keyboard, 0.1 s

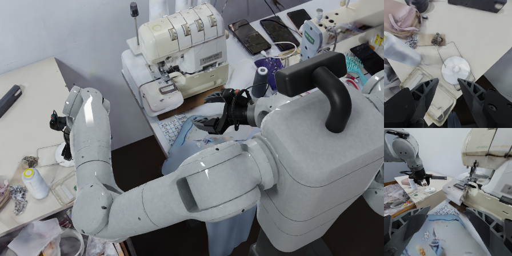R 28 1057 809, -84 40 36, 39 0 92, 78. L -350 1179 758, -35 93 9, 24 -1 97, 42. Camera 1178, 0 81 58, 100 0 0

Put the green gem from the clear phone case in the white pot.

L> d9 r1 s20 l1
